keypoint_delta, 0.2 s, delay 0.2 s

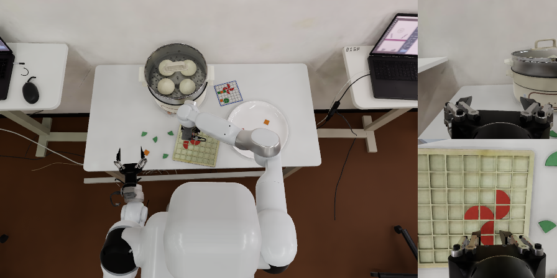R -75 1376 459, 1 100 6, -99 0 17, 37. L -333 1202 337, -13 18 98, 99 8 12, 90. Camera 1396, 1 95 30, 100 -1 0

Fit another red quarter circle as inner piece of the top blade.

R496499484504499498496499500
